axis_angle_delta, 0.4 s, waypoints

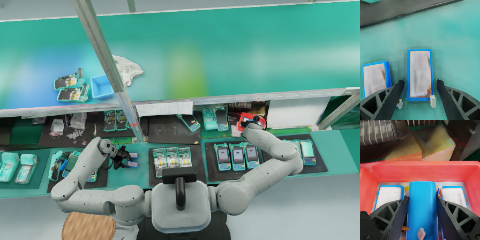R 512 -506 50, 61 -33 -72, -47 -88 0, 36. L 308 304 13, -11 -40 -91, -96 28 -1, 49. Camera -132 -7 1327, 48 -2 -88, -7 -100 -2

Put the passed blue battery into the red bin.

right position: 0.0 0.2 -0.8; rotation: -0.15 0.19 0.97 0.5; gripper: 5.1
left position: 0.0 0.0 -0.6; rotation: -0.75 0.50 0.44 0.5; gripper: 2.2
